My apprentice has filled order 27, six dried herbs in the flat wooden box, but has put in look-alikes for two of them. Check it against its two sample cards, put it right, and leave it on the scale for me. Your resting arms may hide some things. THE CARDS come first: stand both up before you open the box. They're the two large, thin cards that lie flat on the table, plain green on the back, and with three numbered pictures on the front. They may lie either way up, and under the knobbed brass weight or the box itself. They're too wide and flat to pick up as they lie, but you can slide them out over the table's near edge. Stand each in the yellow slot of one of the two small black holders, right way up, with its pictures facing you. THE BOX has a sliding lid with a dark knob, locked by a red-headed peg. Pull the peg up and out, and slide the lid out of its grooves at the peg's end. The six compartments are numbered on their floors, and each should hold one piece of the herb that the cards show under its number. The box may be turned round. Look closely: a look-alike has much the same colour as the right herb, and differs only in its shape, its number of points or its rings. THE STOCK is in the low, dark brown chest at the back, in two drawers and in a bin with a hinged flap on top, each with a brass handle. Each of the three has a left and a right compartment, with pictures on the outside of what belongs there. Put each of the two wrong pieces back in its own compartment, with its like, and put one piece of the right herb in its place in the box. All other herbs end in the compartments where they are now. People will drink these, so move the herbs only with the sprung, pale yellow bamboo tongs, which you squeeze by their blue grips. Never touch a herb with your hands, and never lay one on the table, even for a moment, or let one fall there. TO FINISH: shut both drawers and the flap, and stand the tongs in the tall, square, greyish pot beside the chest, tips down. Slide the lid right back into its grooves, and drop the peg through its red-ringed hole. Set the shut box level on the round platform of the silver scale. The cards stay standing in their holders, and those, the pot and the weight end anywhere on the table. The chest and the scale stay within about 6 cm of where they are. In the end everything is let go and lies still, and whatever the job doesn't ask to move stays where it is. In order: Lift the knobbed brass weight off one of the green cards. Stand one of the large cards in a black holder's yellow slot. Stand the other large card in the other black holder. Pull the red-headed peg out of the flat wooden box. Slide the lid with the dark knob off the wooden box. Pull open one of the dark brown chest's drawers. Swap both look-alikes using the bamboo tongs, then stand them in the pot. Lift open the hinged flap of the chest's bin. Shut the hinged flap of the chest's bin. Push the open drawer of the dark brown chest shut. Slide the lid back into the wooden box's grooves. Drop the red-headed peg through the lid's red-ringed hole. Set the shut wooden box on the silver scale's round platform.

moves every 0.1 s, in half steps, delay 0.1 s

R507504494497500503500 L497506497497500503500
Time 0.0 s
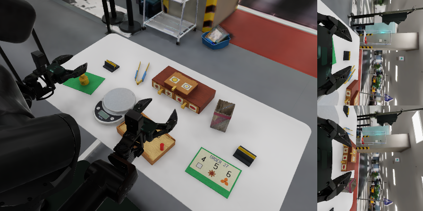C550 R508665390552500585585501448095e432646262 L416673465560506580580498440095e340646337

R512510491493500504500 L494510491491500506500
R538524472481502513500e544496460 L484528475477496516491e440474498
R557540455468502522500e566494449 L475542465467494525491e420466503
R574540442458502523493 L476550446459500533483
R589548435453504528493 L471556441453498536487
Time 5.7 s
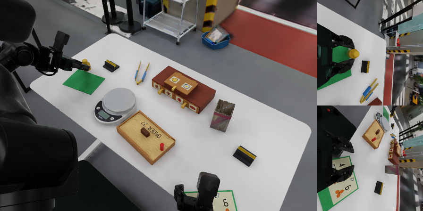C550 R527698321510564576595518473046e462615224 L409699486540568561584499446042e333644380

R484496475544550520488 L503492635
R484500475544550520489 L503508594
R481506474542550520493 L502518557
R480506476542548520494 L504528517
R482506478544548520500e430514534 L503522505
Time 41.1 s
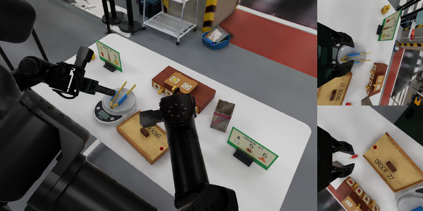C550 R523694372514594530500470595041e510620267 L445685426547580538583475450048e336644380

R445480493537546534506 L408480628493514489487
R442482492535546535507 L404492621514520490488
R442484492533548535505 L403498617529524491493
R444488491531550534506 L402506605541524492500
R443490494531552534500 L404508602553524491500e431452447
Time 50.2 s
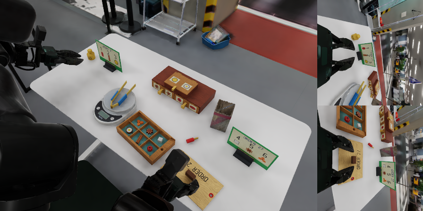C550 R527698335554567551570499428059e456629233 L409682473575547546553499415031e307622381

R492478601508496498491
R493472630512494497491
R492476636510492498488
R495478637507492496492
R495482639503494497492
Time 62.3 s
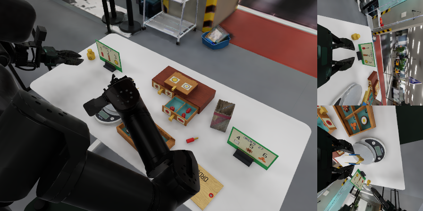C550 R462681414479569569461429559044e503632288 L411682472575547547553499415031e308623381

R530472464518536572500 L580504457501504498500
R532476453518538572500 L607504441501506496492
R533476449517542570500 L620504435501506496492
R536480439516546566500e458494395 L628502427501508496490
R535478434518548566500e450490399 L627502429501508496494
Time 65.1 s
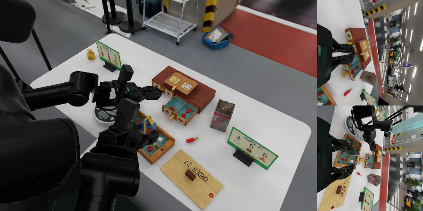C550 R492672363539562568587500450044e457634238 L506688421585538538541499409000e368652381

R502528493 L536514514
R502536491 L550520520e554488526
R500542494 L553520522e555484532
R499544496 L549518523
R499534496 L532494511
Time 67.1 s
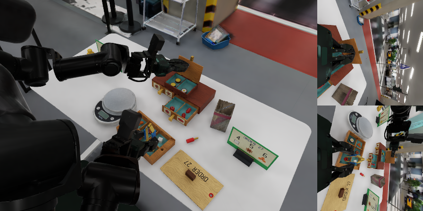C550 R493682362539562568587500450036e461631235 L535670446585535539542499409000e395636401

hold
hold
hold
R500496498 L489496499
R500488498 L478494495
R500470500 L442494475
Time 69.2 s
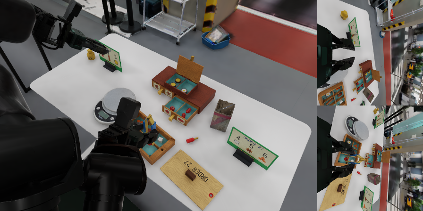C550 R493669361539562567587500450036e466630236 L440660461567563540557492418029e325625403

L381586534514504490500
Re520490497 L380588538514504490500
Re522490497 L387588534511500493500
L399578533511500493500
L433552521507500494500
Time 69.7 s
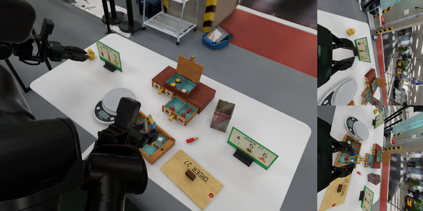C550 R493669362539562568587500450036e468630236 L417676470574550545553499415029e308621385

L458536513
L484514502
Re514494499 L493508498
Re512494499 L499504496
L499502496
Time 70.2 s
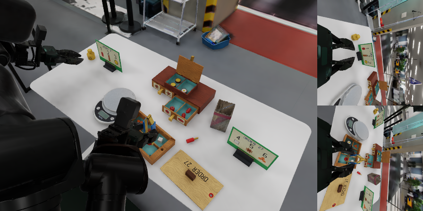C550 R493669362539562568587500450036e469629235 L409682473574548547554499416029e307622381

L499502496
L499502496
hold
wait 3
R506498509
R513498519
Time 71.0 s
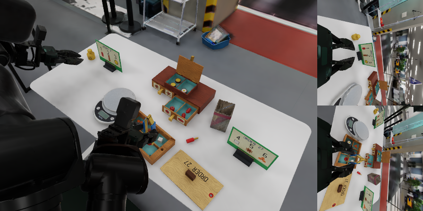C550 R493669362539563567587500450036e471631239 L409682473575548546553499415029e307622381

R535496549
R552494576
R570486598501502498490
R572484608501504498490
R573482612
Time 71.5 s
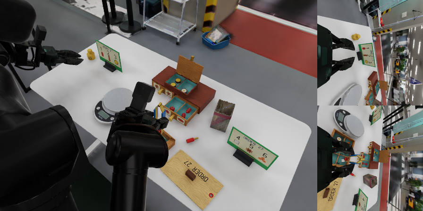C550 R505669380540564566586500449036e478641259 L409682473575548546553499415029e307622381

R569486613504504499490
R567490611501508498490
R561494613501510498490
R544498602502514500490
R526504588500520500490
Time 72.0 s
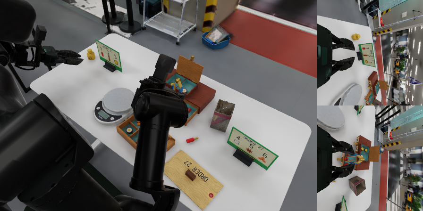C550 R521668407545562564581500442036e485645288 L409682473575548546553499415029e307622381

R509506562500516500490
R501502539500510500490
R506502515e511492512
R501498506e516492498
hold
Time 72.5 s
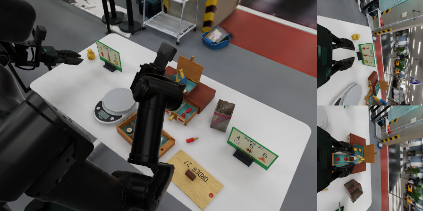C550 R522669416551563559576500435036e483645300 L409682473575548546553499415029e307622381

hold
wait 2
R500506500
R500512500
R501530498
R503542497e511498479
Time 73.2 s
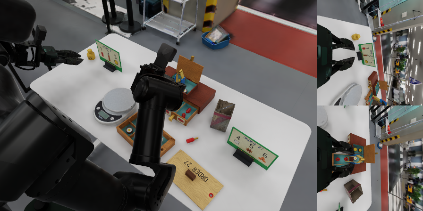C550 R522670417550562560576501435036e484645299 L409682473575548546553499415029e307622381

R501546496e512496481
R499542496
R500526498
R501518496
R502508500
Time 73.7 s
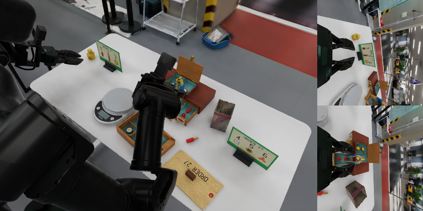C550 R522678416550563559576501435036e486645296 L409682473575548546553499415029e307622381

R501506498
R503502497500500498509
R504502499e511494495
R502500500500500498514e513494495
R500502500
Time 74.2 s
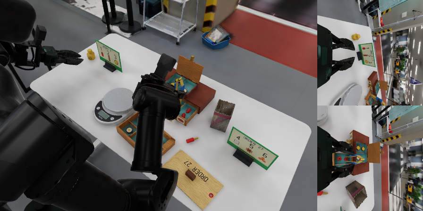C550 R522679416551562559576500435038e486644296 L409682473575548546553499415029e307622381

hold
R500500500500500500494
R500500500500500500492
R500500500500500500493
hold
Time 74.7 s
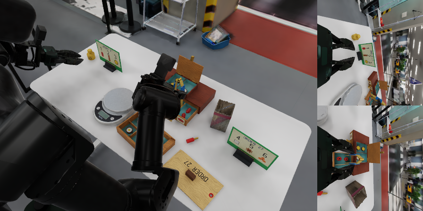C550 R522679416551562559576500435044e487644296 L409682473575548546553499415029e307622381

hold
hold
R500492500
R500482500
R502456500
R504434501
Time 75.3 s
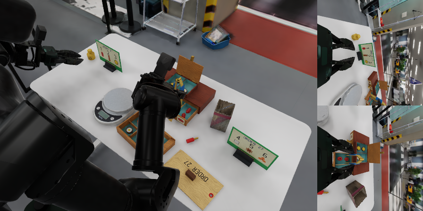C550 R522677415551563559576499435043e488643296 L409682473575548546553499415029e307622381

R519442495
R533462484
R554482462
R567490453
R552498462
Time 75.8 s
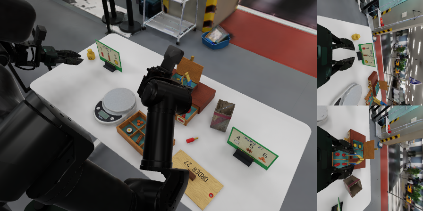C550 R531668409550563559576500435043e492641293 L409682473575548546553499415029e307622381

R530498478
R508498492
R505498497
hold
hold
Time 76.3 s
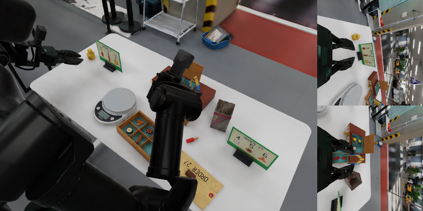C550 R535668406551563559576499435043e494640289 L409682473575548546553499415029e307622381

R496504499
R493512498
R495526497500500500495
R496538499498500500505
R497544497
R500540498
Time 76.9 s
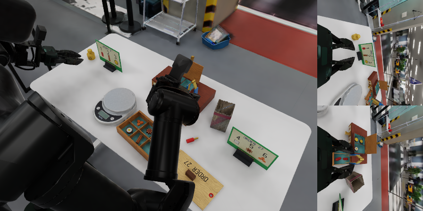C550 R534675406550563559576500435041e493641287 L409682473575548546553499415029e307622381

R500530498
R501518498
R502508500
R502504500
R502502500500500498490
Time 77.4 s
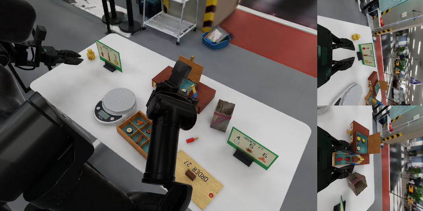C550 R533679406550563559576500435041e492641287 L409682473575548546553499415029e307622381

hold
R502502500500500500485
R501502498500500500488
R501502498500500500490
R501502498500500500491
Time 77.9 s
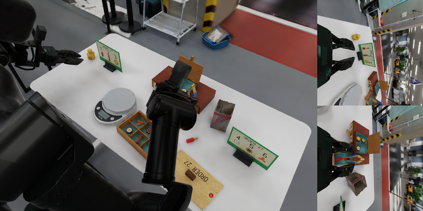C550 R533679406550563559576500435034e492641287 L409682473575548546553499415029e307622381

R501492498500500500491
R501480498
R500454500
R501428506
R497428497
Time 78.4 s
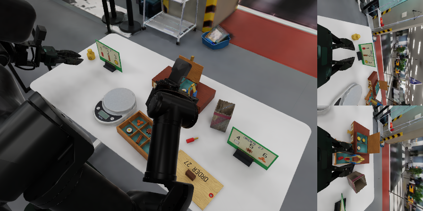C550 R533673405550564558576499435034e493640285 L409682473575548546553499415029e307622381

R490442484504496499490
R472466447502492500490
R463476418502490500490
R445488404500490500490
R435492403500490500490
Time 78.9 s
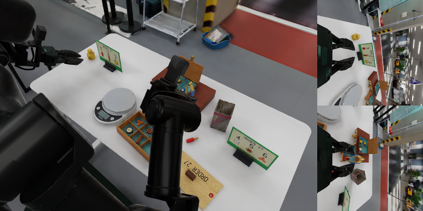C550 R526665390547563562580499440034e492638272 L409682473575548546553499415029e307622381

R422502408500488502490
R413510414500490502490
R406516420500492500490e440478399
R400520428500492502490
R404520437500492502490
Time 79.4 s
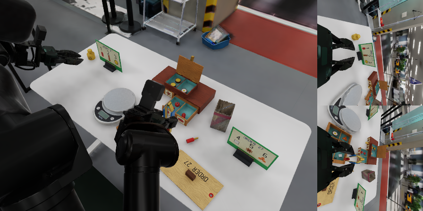C550 R507667371542563565584499446034e484633249 L409682473575548546553499415029e307622381

R411520442500492502490
R435514461501494504490
R459510475
R484500492
R491498498
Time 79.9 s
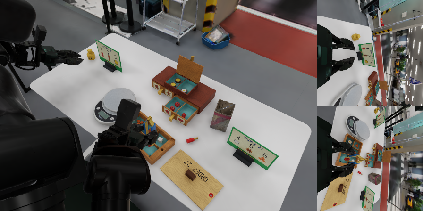C550 R492671360539563567587500450034e475625234 L409682473575548546553499415029e307622381

R499494502
R499494504e509498504
R499494504
R499496504
hold
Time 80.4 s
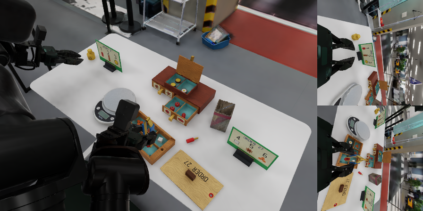C550 R492671360539563567587500450034e476625234 L409682473575548546553499415029e307622381

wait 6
R500506500
R498514500
R500528498
R500538498
R497544497
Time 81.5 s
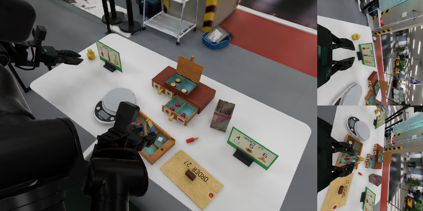C550 R492675361539563568587500450034e475625234 L409682473575548546553499415029e307622381

R500542498
R500530498
R500518498
R500506500e509498502
Re511498503
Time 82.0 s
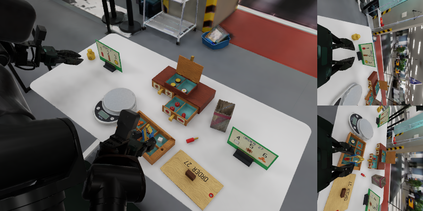C550 R491681361539563567587501450034e474625234 L409682473575548546553499415029e307622381

R502502500498500499514
hold
hold
R500500500500500500494
R500500500500500500491
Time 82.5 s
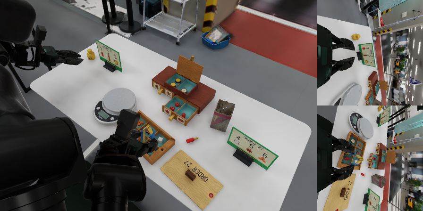C550 R491681361539563567587500450046e475625234 L409682473575548546553499415029e307622381

R500500500500500500493
hold
hold
hold
R500490498500500500507
R500478498
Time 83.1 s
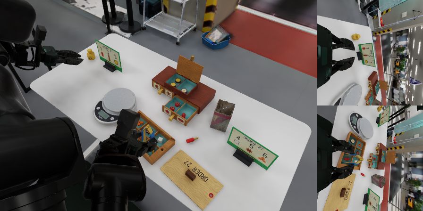C550 R491681361539564567587500450042e476625235 L409682473575548546553499415029e307622381

R502452501
R503434503
R497442528503490497500
R487460548502480500500
R464474579502464500500
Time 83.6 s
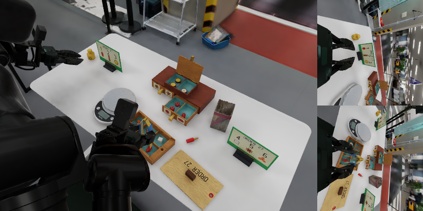C550 R488671364533565569590501456041e480627239 L409682473575548546553499415029e307622381

R448478608504452499500e573538602
R436492592501458498500
R435500570503468495500
R445504543503478497500
R469502524501488498500
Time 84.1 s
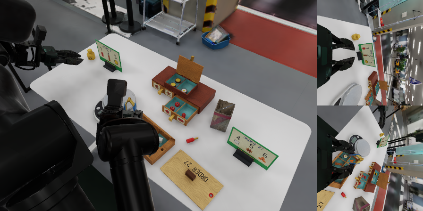C550 R472670383509564577599500488041e490634256 L409682473575548546553499415029e307622381

R490500511
R499498504
R504498501
R504498501
R504500501
R502500501
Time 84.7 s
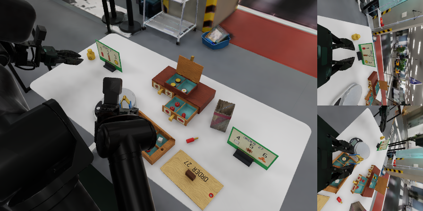C550 R471670384508564577599500490041e490635258 L409682473575548546553499415029e307622381

hold
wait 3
R500506498
R497512495
R492530492
R492540492
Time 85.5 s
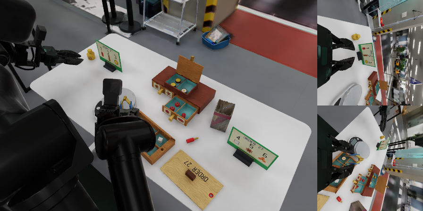C550 R471672384509562578599499489041e490635257 L409682473575548546553499415029e307622381

R494546491
R494546493
R495534495
R495522495
R497510497
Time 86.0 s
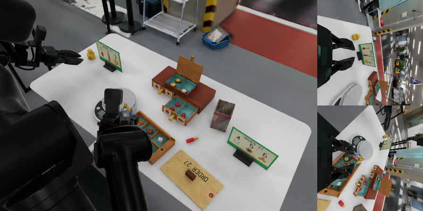C550 R470680384508563577599499490041e489634255 L409682473575548546553499415029e307622381

R497506497
R498504499500500502490
hold
R500504498498500500485
R500504498498500500487
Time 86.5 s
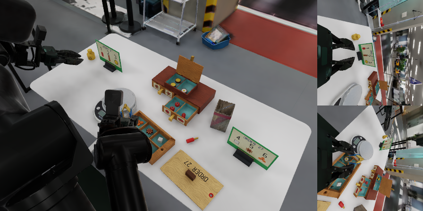C550 R470681383508563577599500490038e489634254 L409682473575548546553499415029e307622381

R500504498500500500487
R500502498500500500487
hold
hold
R500490498
R500478498
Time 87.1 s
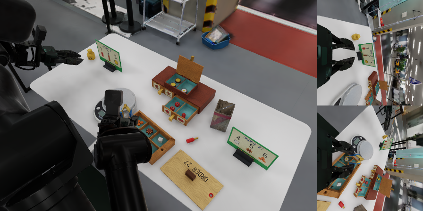C550 R470681383508563577599500490038e489634254 L409682473575548546553499415029e307622381

R499448502
R502422508
R518428522506502499490
R535448533506504499490
R567468553504508499490
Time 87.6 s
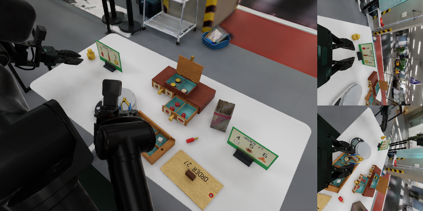C550 R472670384508564576599500489038e491636261 L409682473575548546553499415029e307622381

R594480571502512500490
R607478581504516499490
R605472583504518499490
R599468585504522501490
R600462588504526501490
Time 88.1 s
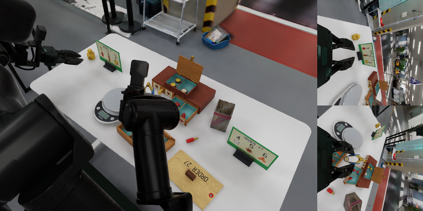C550 R497667402520564574597499475038e494639279 L409682473575548546553499415029e307622381

R598462587502526501490
R598460587504528499490
R598464587504532499490
R598472587504534499490
R590484581502534500490
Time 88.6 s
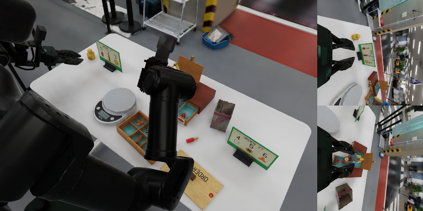C550 R522660423539564567587499450038e494638303 L409682473575548546553499415029e307622381

R584496572502534500490
R554498551502522500490
R530498530502512500490
R516492515502506500490e513486511
R504492507e513490503
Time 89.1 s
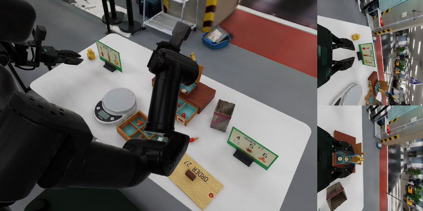C550 R534661433550564559576500435038e493634317 L409682473575548546553499415029e307622381

R503492503
R501492504
R501492504
R501492504
R500496502
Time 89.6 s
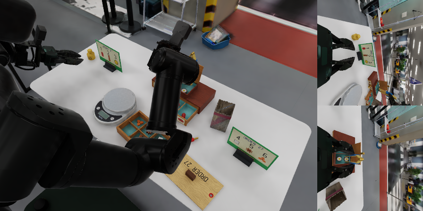C550 R535661434550563559576499435038e494633317 L409682473575548546553499415029e307622381

hold
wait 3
R500508502
R501518504
R504536501
R506548499
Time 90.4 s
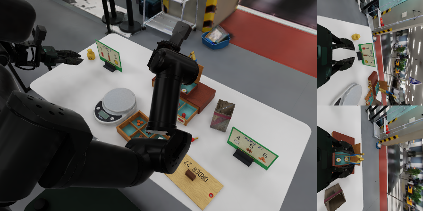C550 R534663435550563560577501436038e494633317 L409682473575548546553499415029e307622381

R503542495e509498487
R503528495e514494488
R503512497
R500504500
R500502500500502500507
